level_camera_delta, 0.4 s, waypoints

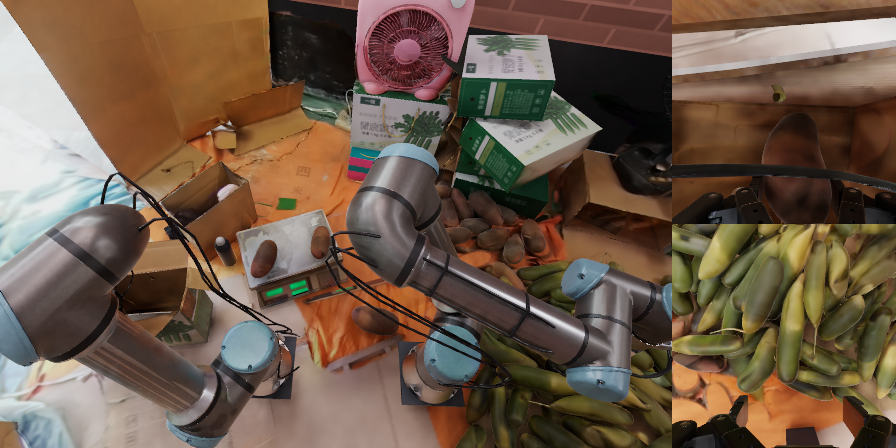R 560 826 195, 0 100 0, -12 0 -99, 84. L -658 1049 364, 7 100 0, -99 7 -14, 58. Camera 1211, 2 84 54, 100 -2 0

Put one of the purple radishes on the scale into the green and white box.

R500500500500500500501 L500512500500500500460
